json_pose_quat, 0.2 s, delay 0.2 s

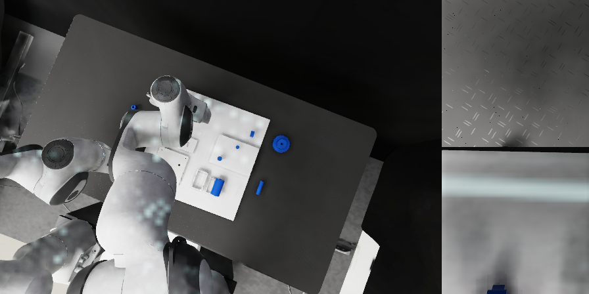R 554 50 33, -1 -1 -100, 1 -100 1, 38. L 325 216 57, -1 -1 -100, 1 -100 1, 35. Camera 448 -132 910, 4 2 -100, 35 -94 0
{"right": {"position": [0.554, 0.050, 0.033], "rotation": [0.003, 1.000, 0.007, -0.005], "gripper": 0.038}, "left": {"position": [0.325, 0.216, 0.057], "rotation": [0.006, 1.000, 0.007, -0.004], "gripper": 0.035}}

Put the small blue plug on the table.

{"right": {"position": [0.561, 0.053, 0.028], "rotation": [0.001, 1.000, 0.012, -0.002], "gripper": 0.000}, "left": {"position": [0.317, 0.222, 0.065], "rotation": [0.001, 1.000, 0.002, -0.004], "gripper": 0.034}}
